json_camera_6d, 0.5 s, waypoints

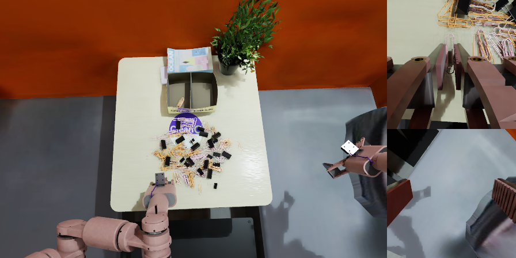R 440 85 844, -5 4 100, 76 -64 6, 81. L -100 175 903, -6 -7 100, 99 -9 5, 9. Camera 943, 2 -34 -94
{"right": {"position": [0.440, 0.085, 0.844], "rotation": [-0.645, -0.764, -0.004, 0.762, -0.644, 0.061], "gripper": 0.081}, "left": {"position": [-0.100, 0.175, 0.903], "rotation": [-0.088, -0.993, -0.078, 0.995, -0.092, 0.050], "gripper": 0.009}}

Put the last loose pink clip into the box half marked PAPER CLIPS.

{"right": {"position": [0.440, 0.085, 0.844], "rotation": [-0.645, -0.764, -0.003, 0.763, -0.644, 0.061], "gripper": 0.081}, "left": {"position": [-0.094, 0.147, 0.871], "rotation": [-0.088, -0.993, -0.080, 0.995, -0.091, 0.040], "gripper": 0.007}}
